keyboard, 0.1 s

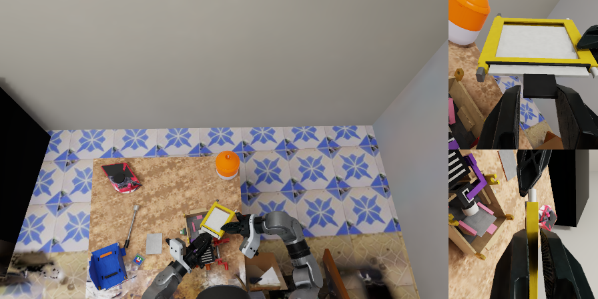R 18 950 196, -87 50 0, -49 -85 21, 8. L -40 978 176, 65 12 75, 68 -55 -49, 22. Camera 1146, 1 90 44, 100 -2 0

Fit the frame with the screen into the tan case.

R> x8 L> d1 w1 x22
